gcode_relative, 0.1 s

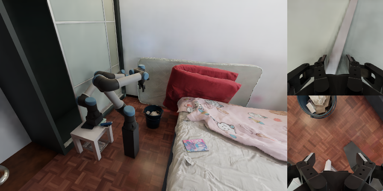R 322 -256 750, -3 0 -100, -67 -74 2, 85. L 877 526 575, 11 82 -57, -95 -9 -31, 40. Camera -994 -804 1485, 81 32 -49, 37 -93 0

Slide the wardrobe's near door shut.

T2 G91 G1 X-18.0 Y-0.1 Z0.0 A0.0 B0.0 C0.0 S39.7
